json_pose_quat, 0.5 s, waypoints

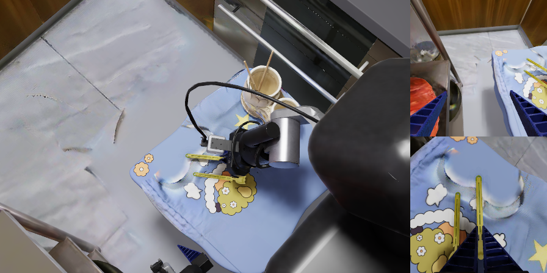R 324 -77 37, 41 31 -86, 61 -79 1, 9. L 232 223 206, 80 -11 -60, -12 -99 1, 103. Camera 126 197 1347, 20 -21 -96, -73 -69 0
{"right": {"position": [0.324, -0.077, 0.037], "rotation": [0.082, -0.911, -0.313, -0.255], "gripper": 0.009}, "left": {"position": [0.232, 0.223, 0.206], "rotation": [0.034, 0.892, -0.053, 0.448], "gripper": 0.103}}

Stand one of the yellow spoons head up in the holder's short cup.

{"right": {"position": [0.304, -0.158, 0.173], "rotation": [-0.056, -0.867, -0.483, -0.110], "gripper": 0.000}}
